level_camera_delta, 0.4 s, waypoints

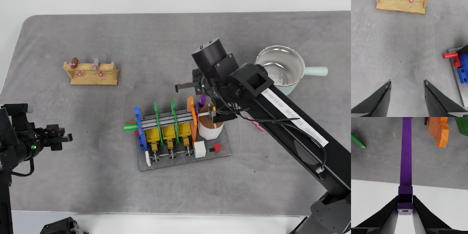R 61 621 397, -11 78 62, -99 0 -17, 14. L -325 652 259, 10 80 59, 99 -12 0, 33. Camera 866, -3 91 41, 100 3 0

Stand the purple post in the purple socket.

R498514501500501500486 L500500500500500500501
